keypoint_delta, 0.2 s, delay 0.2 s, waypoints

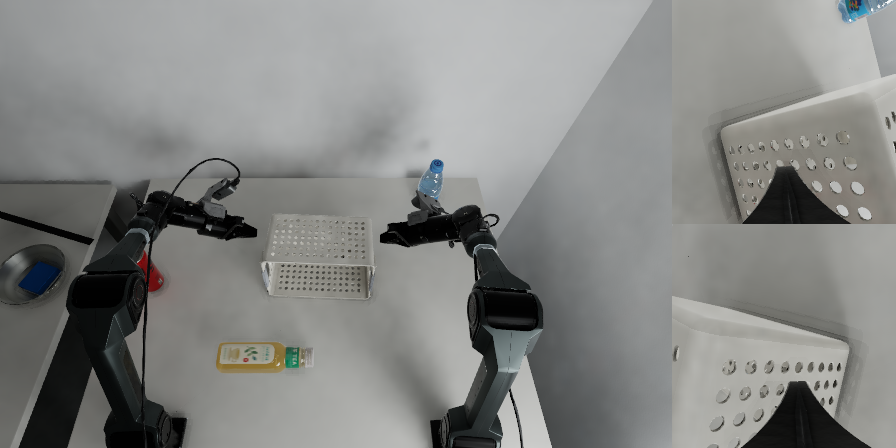R 136 841 527, -71 66 24, 70 68 20, 0. L -195 833 536, 76 62 20, 65 -72 -24, 0. Camera 959, 1 83 56, 100 -2 0

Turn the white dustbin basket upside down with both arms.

R491494496492493486490495487 L505503494509488485512490484
